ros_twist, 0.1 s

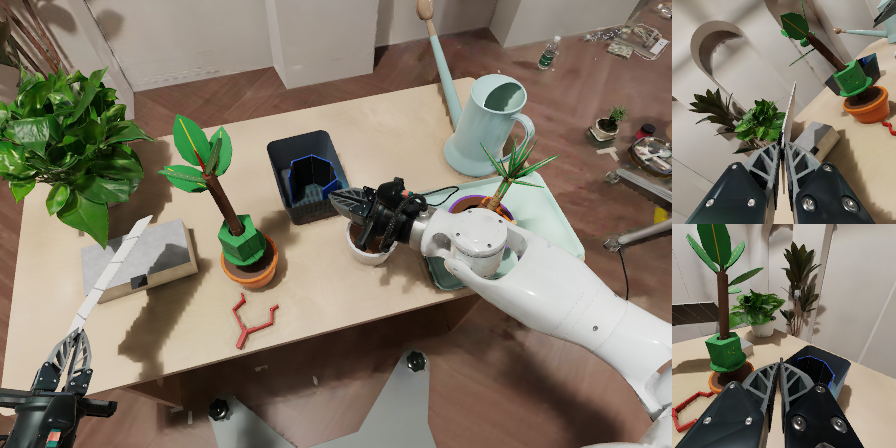R 494 -84 201, 65 73 -23, 75 -67 0, 0. L 327 336 218, 98 -17 -14, -22 -73 -65, 3. Camera 104 0 817, 48 -10 -87, -20 -98 0

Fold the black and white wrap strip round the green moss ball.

right_twist: {linear: {x: 0.000, y: 0.000, z: 0.000}, angular: {x: 0.00, y: 0.00, z: 0.00}}
right_gripper: {position: 0.000}
left_twist: {linear: {x: 0.035, y: 0.012, z: 0.011}, angular: {x: 0.64, y: -0.24, z: -0.15}}
left_gripper: {position: 0.000}
